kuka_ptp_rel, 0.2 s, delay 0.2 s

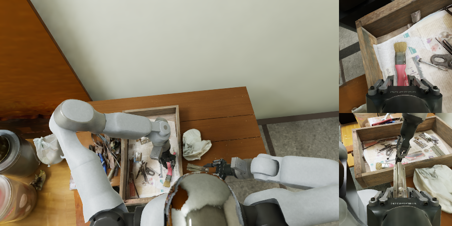R joints -90 -23 11 144 56 -6 -7, 211 -117 129, 19 64 -75, 96 -29 0, 32. L joints 145 64 -76 -111 8 -30 38, 249 37 31, -34 -15 -93, 29 92 -25, 32. Camera -1 56 1182, 44 -3 -90, -6 -100 0

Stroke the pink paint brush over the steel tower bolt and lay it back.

R: GRIP(0.0)
L: PTP_REL {A1 -4.06, A2 -2.89, A3 0.18, A4 -1.96, A5 -2.13, A6 -2.68, A7 1.51}
L: GRIP(33.2)
